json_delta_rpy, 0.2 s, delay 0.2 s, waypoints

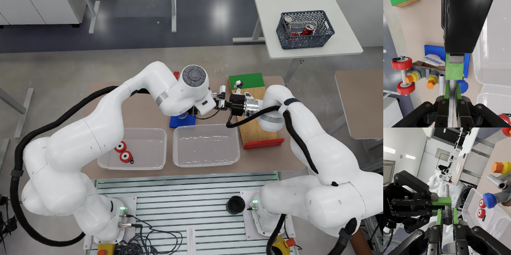R 379 -86 309, 16 99 1, 37 -6 -93, 17. L 384 -43 314, 31 -5 -95, -94 15 -32, 10. Camera -146 5 1179, 43 -3 -90, -5 -100 1

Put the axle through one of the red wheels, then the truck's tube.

{"right": {"position": {"x": -0.4, "y": 0.1, "z": -0.6}, "rotation": {"roll": 0.0, "pitch": 0.5, "yaw": -0.1}, "grip": 0.00}, "left": {"position": {"x": -0.5, "y": 0.0, "z": 0.0}, "rotation": {"roll": -0.1, "pitch": -0.1, "yaw": -0.1}, "grip": 0.30}}
